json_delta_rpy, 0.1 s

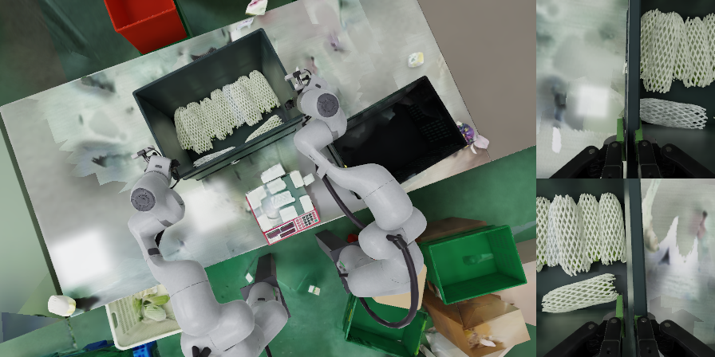R 822 -224 324, 45 3 -89, 7 -100 0, 12. L 758 367 333, 44 0 -90, 14 -99 7, 12. Camera 493 22 1355, 6 -2 -100, -37 -93 -1

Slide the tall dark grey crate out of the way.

{"right": {"position": {"x": -1.0, "y": -5.3, "z": -0.3}, "rotation": {"roll": 0.0, "pitch": 0.1, "yaw": -0.3}, "grip": 0.00}, "left": {"position": {"x": 1.6, "y": -5.6, "z": 0.4}, "rotation": {"roll": 0.3, "pitch": 0.0, "yaw": -0.7}, "grip": 0.00}}
